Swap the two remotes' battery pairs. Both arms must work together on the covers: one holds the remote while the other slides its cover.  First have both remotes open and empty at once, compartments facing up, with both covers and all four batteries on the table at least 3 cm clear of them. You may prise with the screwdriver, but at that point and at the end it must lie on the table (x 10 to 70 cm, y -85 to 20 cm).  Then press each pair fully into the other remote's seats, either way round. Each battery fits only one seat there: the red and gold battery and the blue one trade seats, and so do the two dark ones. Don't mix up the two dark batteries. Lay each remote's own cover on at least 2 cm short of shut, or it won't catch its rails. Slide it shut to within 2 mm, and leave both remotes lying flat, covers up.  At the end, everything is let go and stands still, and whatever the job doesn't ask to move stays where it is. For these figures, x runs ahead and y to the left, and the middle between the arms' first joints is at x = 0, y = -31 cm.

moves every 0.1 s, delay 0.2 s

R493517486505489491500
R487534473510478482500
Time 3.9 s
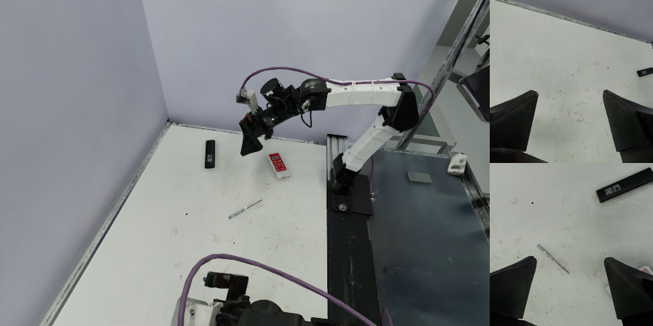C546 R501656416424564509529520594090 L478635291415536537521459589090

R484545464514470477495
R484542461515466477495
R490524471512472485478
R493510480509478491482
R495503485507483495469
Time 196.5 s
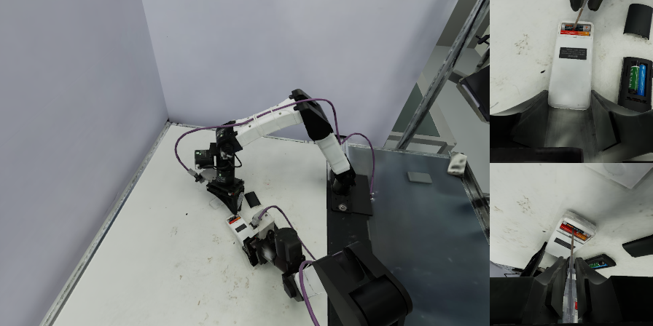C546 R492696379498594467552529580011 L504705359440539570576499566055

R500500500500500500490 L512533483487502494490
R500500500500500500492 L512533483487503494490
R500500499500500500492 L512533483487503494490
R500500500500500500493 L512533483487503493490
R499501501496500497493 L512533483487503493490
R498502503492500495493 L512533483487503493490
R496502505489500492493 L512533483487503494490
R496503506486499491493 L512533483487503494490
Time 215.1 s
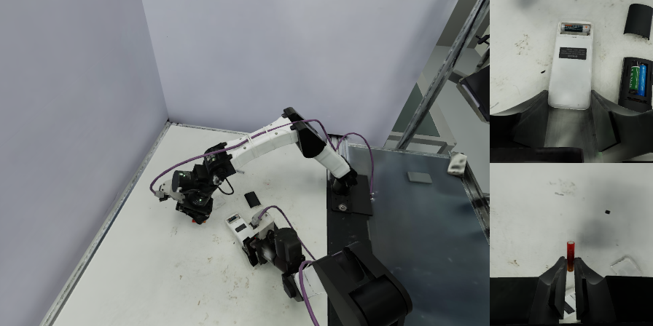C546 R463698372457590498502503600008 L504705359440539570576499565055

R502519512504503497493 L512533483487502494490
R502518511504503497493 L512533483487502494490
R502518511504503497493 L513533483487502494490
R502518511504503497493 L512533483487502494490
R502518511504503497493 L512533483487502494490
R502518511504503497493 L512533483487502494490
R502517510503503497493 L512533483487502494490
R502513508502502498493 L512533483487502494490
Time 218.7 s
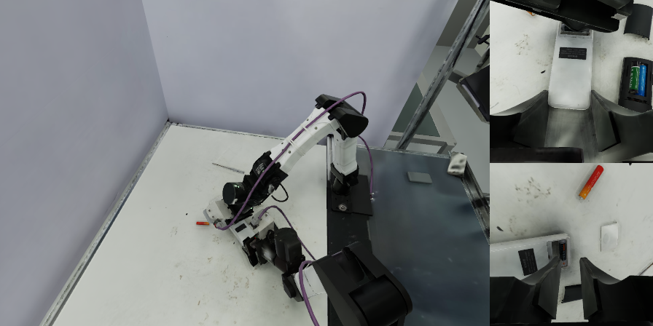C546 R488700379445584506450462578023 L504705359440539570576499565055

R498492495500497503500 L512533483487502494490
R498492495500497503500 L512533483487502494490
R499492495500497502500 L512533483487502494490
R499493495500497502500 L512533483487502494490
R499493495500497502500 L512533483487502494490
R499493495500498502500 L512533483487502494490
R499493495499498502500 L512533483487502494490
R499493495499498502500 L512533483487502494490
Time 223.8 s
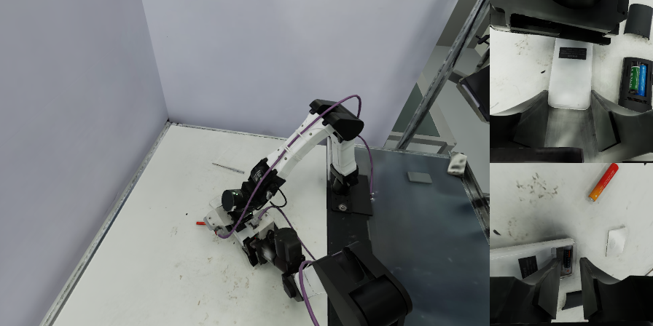C546 R488705379447585508447460574023 L504705359440539570576499565055

R501501499500500500490 L512533483487502494490
R501501500500500499490 L512533483487502494490
R501501500500500499492 L512533483487502494490
L512533483487502494490
L512533483487502494490
L512533483487502494490
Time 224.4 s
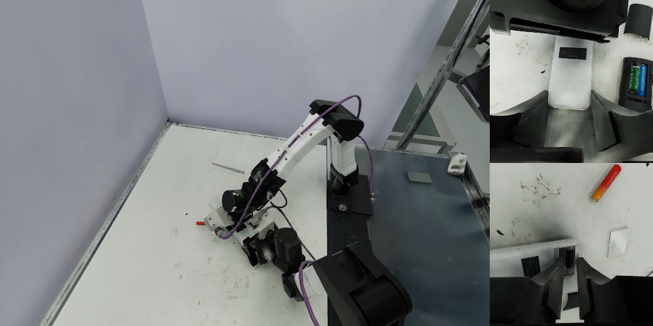C546 R489705378448585507446461574014 L504705359440539570576499565055

R499500502500501500494 L512533483487502494490
R500500501500501500494 L512533483487502494490
R499499501 L512533483487502494490
L512533483487502494490
L512533483487502494490
L512533483487502494490
R499500501500501500491 L512533483487502494490
R499500501500500500491 L513533483487502494490
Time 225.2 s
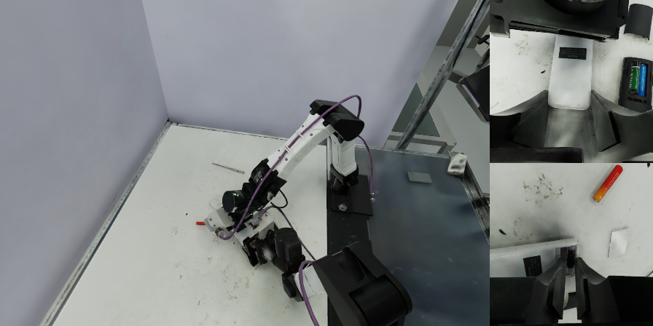C546 R489705378448585507446460574010 L504705359440539570576499565055

R499500501500500500492 L512533483487502494490
R499500501500501500492 L512533483487502494490
R499500501500501500492 L512533483487502494490
L513533483487502494490
L512533483487502494490
L512533483487502494490
L512533483487502494490
L512533483487502494490
L513533483487502494490
L512533483487502494490
L512533483487502494490
L512533483487502494490
L512533483487502494490
L512532483487502494490
L513533483487502494490
L512533483487502494490
L512533483487502494490
L512533483487502494490
L512533483487502494490
L512533483487502494490
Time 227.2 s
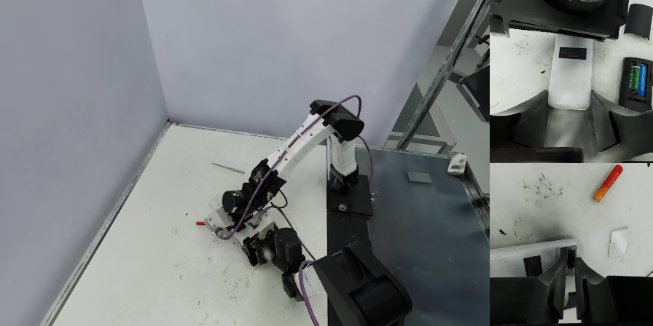C546 R489705378448585507446461574009 L504705359440539570576499565055

R499492501 L512533483487502494490
R499485501 L512533483487502494490
R496479499498502500492 L512533483487502494490
R493473496497505500492 L512533482487502494490
R480475484489516500492 L512533482487502494490
R469481474483526499492 L512533482487502494490
R465494466478533496492 L512533482487502494490
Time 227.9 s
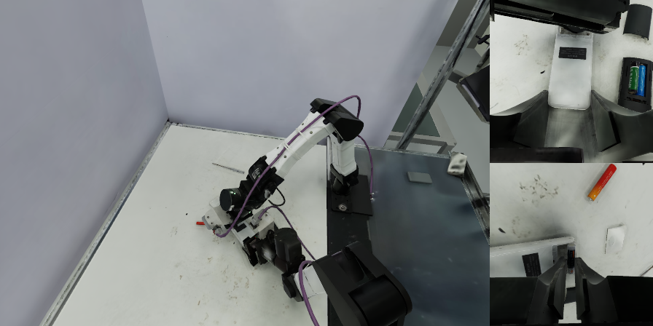C546 R486700377449586508450463578009 L504705359440539570576499565055

R471505465476537491492 L512533482487502494490
R477510465474538489492 L512533482487502494490
R479509464473538489492 L512533482487502494490
R491516472479528491492 L512533482487502494490
R503523481486518492492 L512533482487502494490
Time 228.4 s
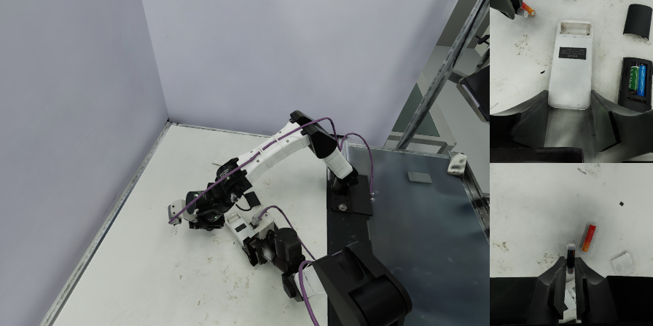C546 R467700365453588506489487599009 L504705359440539570576499565055

R513520489492509493492 L512533482487502494490
R512511491495503495492 L512533482487502494490
R511506493497500496492 L512533482487502494490
R510504494498499497492 L512533482487502494490
R510504495498498497492 L512533482487502494490
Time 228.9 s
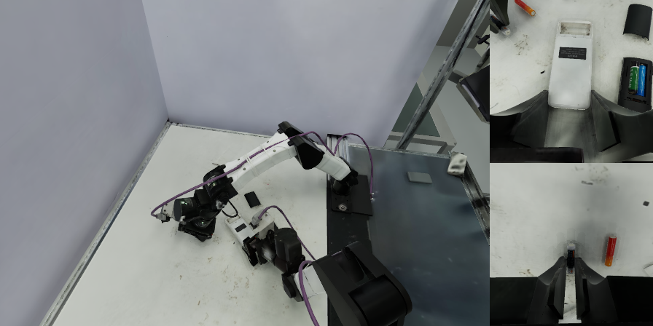C546 R465705361457590504507498600009 L504705359440539570576499565055

R510504495498498497492 L512533482487502494490
R510504495499497497492 L512533482487502494490
R510504495499497497492 L512533482487502494490
R510505495499497497492 L512533482487502494490
R510504495499497497492 L512533482487502494490
R510504495499497497492 L512533482487502494490
R510504495499497497492 L512533482487502494490
R510504496499497497492 L512533482487502494490
R510504495499497497492 L512533482487502494490
R509503496499497497492 L512533482487502494490
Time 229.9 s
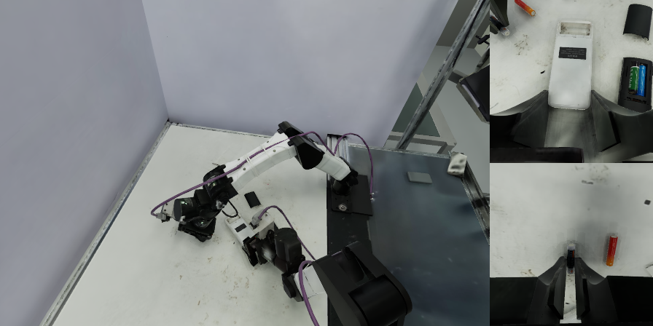C546 R466705361458591504507499600009 L504705359440539570576499565055

R507501495499498498492 L512533482487502494490
R507501495499498498492 L512533482487502494490
R507501496 L512533482487502494490
R507501496 L512533482487502494490
R507501496 L512533482487502494490
R507501496499498498492 L512533482487502494490
R507501496499498498492 L512533482487502494490
R507501496 L512533482487502494490
R506501497 L512533482487502494490
R506501497 L512533482487502494490
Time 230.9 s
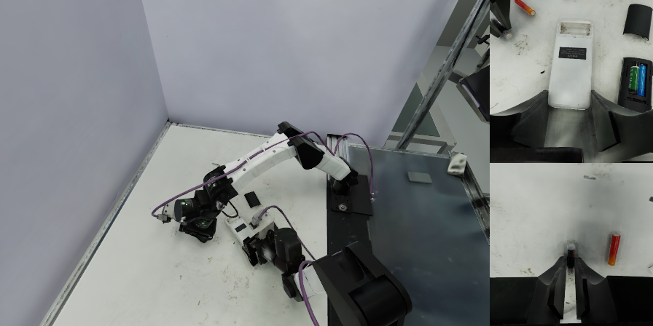C546 R466706361458591503507500600009 L504705359440539570576499565055

R506500497500498499516 L511527486489502495490
R506501497500498499516 L509520489492502496490
R506500497500498499515 L507515492494502497514
R505499497 L506509496496502498500
R505485497 L504504498498501499517
R506471497499499499500 L502499500500500500506
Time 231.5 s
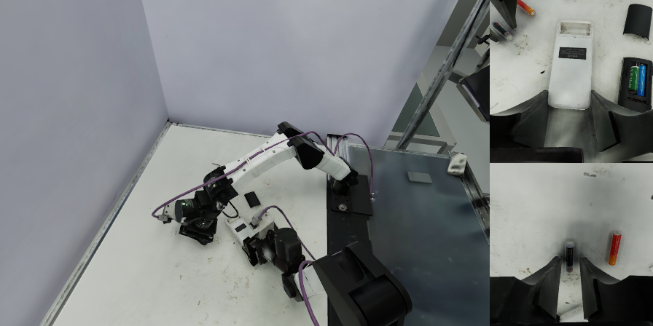C546 R467706361459591503507499600024 L505705359441539571577499564066

R524466503498510498500
R538462508496521499500
R555467514494532498500 L501485499
R565468520495539499500 L502470499
R564471519495543500500 L519464497501505501500
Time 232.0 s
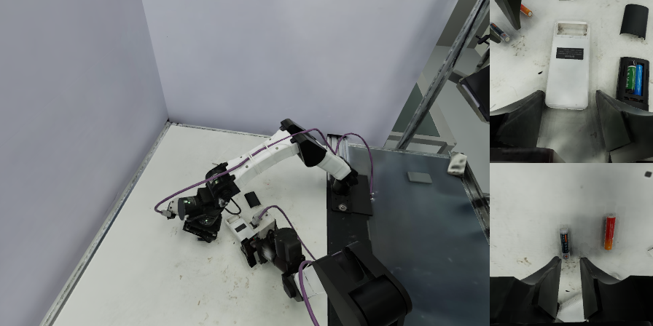C546 R476703364466594507521500598024 L505705360441539571577498564071

R564477519495544500500 L534458498504510502500
R565482519495545499500 L553465499508516504500
R566485521496546499500 L569480496508520504500
R565487521496545499500 L561498497507518504500
R564490521497544498500 L544502502509514505500
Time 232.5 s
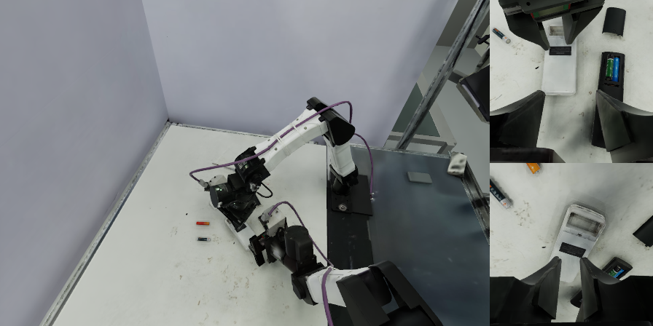C546 R502697372478596517570504571024 L520700355451542577584499554071

R546502515498532499500 L521491508511508505500
R530514510500521499500 L508484511511505505500
R515514503501510500500 L503479511510503505500
R508508500501505501500 L502477511510503505500
R503501498 L502480509508503505500
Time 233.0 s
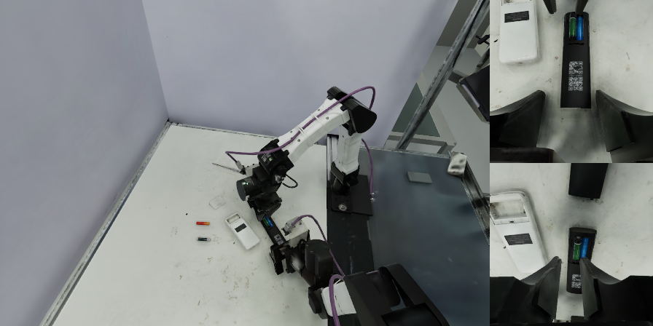C546 R516700377487597521590503544024 L528704354457540581588498547071

R503500499 L502482508507503504500
R505500500 L502484507506503504500
R507500501 L502484507506503504500
R507500501 L502484507506502504500
R507500501502498499500 L502484507506502504500
